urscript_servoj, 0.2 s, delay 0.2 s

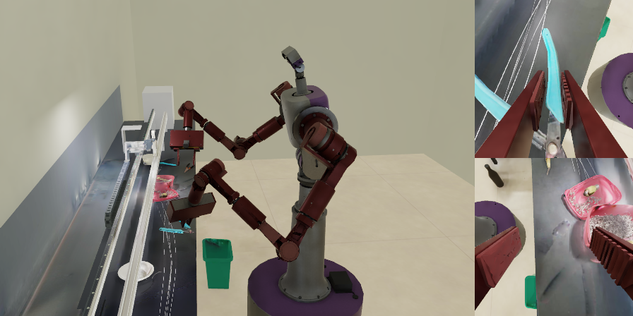R joints 153 -79 -87 -79 51 123 -65, 563 -209 119, 4 60 -80, 100 -6 1, 66. L joints 42 69 -69 -101 -57 96 28, 543 288 62, 24 -53 -81, -91 -41 0, 14. Base. Camera 434 1738 848, -6 -94 -34, -100 6 0
servoj([2.6621, -1.3814, -1.5251, -1.3867, 0.8978, 2.1408, -1.1335]) # right
rq_move(72) # right
servoj([0.7324, 1.2025, -1.1977, -1.7693, -0.9951, 1.6714, 0.4971]) # left
rq_move(215) # left
set_base([0.000, 0.000, 0.0000])

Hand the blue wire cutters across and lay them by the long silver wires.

servoj([2.5722, -1.1859, -1.4488, -1.4218, 1.0361, 2.1352, -1.1568]) # right
servoj([0.8291, 1.1720, -1.2358, -1.7597, -0.9718, 1.6080, 0.5521]) # left
rq_move(255) # left
set_base([0.000, 0.000, 0.0022])
